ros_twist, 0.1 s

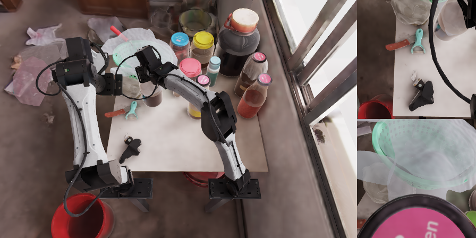R 467 147 298, 69 28 -66, 39 -92 2, 64. L 275 268 428, 49 1 -87, 2 -100 0, 98. Camera -175 32 1038, 48 -2 -88, 0 -100 2

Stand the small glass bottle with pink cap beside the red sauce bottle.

right_twist: {linear: {x: -0.008, y: 0.007, z: -0.001}, angular: {x: 0.00, y: 0.00, z: 0.00}}
right_gripper: {position: 0.023}
left_twist: {linear: {x: 0.000, y: 0.000, z: 0.000}, angular: {x: 0.00, y: 0.00, z: 0.00}}
left_gripper: {position: 0.098}
